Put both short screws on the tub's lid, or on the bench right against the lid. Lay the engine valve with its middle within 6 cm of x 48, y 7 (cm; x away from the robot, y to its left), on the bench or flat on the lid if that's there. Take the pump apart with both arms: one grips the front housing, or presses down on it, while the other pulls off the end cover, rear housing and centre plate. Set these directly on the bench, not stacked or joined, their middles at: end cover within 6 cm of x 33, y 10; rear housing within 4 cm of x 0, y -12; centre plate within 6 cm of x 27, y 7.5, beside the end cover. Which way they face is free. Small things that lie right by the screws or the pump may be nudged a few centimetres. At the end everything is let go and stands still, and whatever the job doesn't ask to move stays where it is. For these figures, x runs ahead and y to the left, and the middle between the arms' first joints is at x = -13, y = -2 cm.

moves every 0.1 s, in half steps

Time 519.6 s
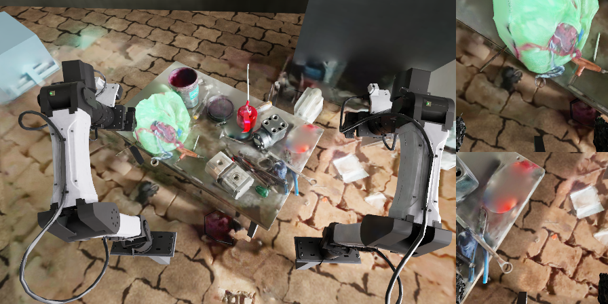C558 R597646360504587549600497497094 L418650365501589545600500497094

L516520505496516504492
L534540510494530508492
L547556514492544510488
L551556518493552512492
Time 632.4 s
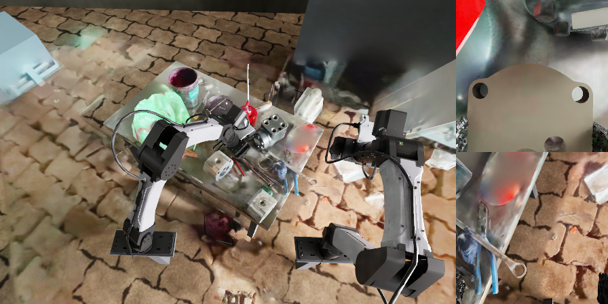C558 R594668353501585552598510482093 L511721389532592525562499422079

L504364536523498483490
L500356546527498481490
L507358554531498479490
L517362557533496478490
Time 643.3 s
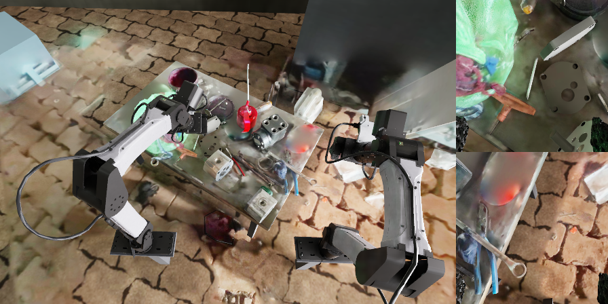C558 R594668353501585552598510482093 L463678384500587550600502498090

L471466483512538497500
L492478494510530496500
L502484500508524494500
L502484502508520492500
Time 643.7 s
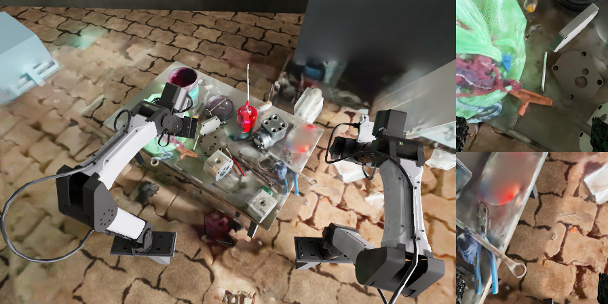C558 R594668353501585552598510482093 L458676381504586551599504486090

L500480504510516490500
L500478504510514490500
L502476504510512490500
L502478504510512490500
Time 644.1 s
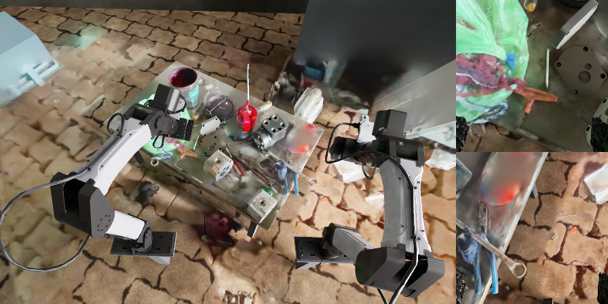C558 R594668353501585552598510482093 L455676379506585552598505481090

L506480506510510490500
L510482508508508490500
L513482513508506490500
L513484513509504488500
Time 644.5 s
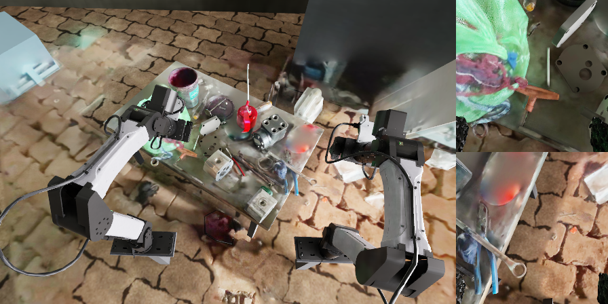C558 R594668353501585552598510482093 L455675379507585553597505478090

L513482515509504488500
L513484513507502488500
L512484511506502490500
L510486508504502494500
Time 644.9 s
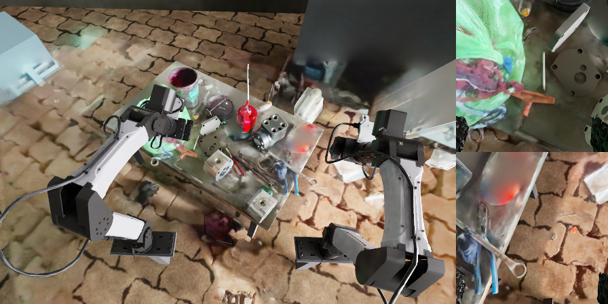C558 R594668353501585552598510482093 L456675380511583554597502477090

L506488506
L502490504
L500492504
L500492504
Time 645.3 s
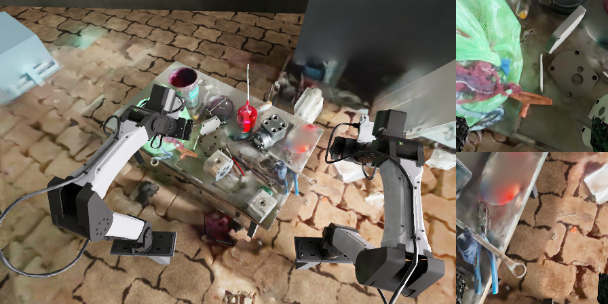C558 R594668353501586552598510482093 L456674380512583554597501477090

L500492504
L500492504
L500492504
L500496502
hold
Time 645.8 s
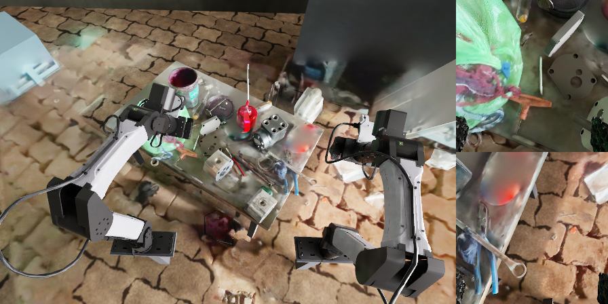C558 R594668353501586552598510482093 L457673381512582555597501477090

hold
hold
hold
hold
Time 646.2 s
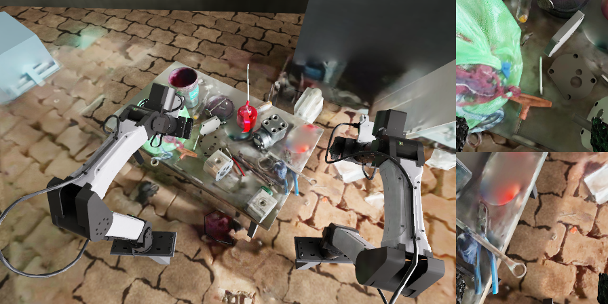C558 R594668353501586552598510482093 L457673381512582555597501477090

hold
hold
hold
hold
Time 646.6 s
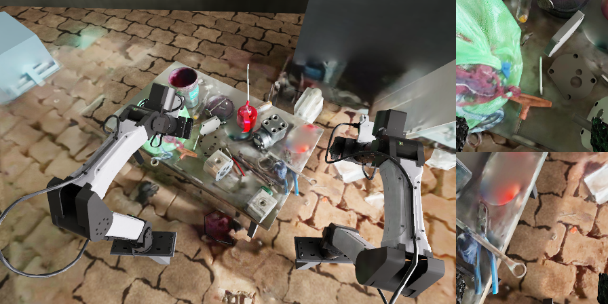C558 R594668353501586552598510482093 L457673381512582555597501477090

hold
hold
hold
hold
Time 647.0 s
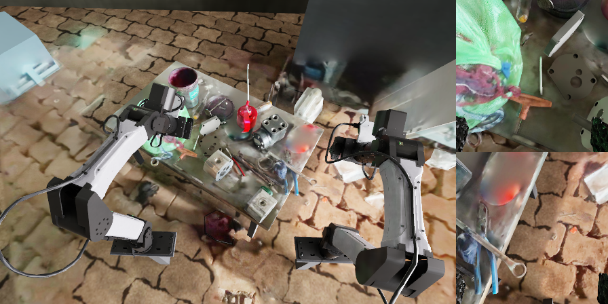C558 R594668353501586552598510482093 L457673381512582555597501477090

done
